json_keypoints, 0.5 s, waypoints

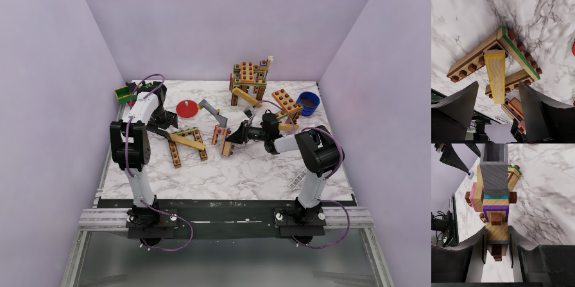R 341 -22 91, 30 93 -23, 65 -38 -66, 31. L 364 246 98, 2 -1 -100, 94 -35 2, 65. Camera -161 69 939, 48 -3 -87, -1 -100 2
{"right": {"points": [304.5, -132.9, 118.1, 324.4, -12.3, 107.7, 357.7, -31.6, 73.8]}, "left": {"points": [362.4, 247.6, 217.9, 404.3, 231.2, 98.8, 324.6, 260.8, 97.0]}}

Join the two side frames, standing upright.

{"right": {"points": [305.6, -133.0, 122.0, 332.0, -16.9, 104.1, 345.5, -23.7, 91.1]}, "left": {"points": [361.5, 248.3, 215.1, 402.5, 232.7, 95.5, 322.2, 262.3, 94.7]}}
